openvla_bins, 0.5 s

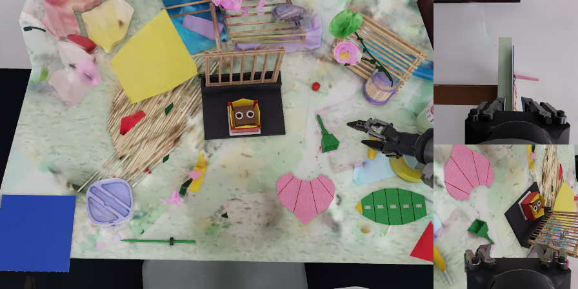R 335 -27 1202, -58 -19 79, -62 -53 -58, 77. L -472 345 1278, -16 -95 28, 0 -29 -96, 29. Camera 1326, 0 -28 -96

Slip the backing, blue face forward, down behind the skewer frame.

128 128 128 128 128 128 223 126 120 130 128 128 128 86
